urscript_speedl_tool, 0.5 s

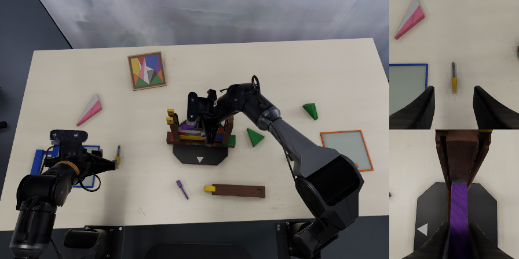R 3 743 313, -47 88 3, 6 0 100, 15. L -274 675 204, -1 82 58, 100 4 -4, 33. Camera 907, -1 93 37, 100 1 0

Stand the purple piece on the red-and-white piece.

speedl(in_tool([0.007, 0.000, 0.019, 0.00, 0.00, 0.00]), a=5) # right
rq_move(255) # right
speedl(in_tool([0.000, 0.000, 0.000, 0.00, 0.00, 0.00]), a=5) # left
rq_move(167) # left
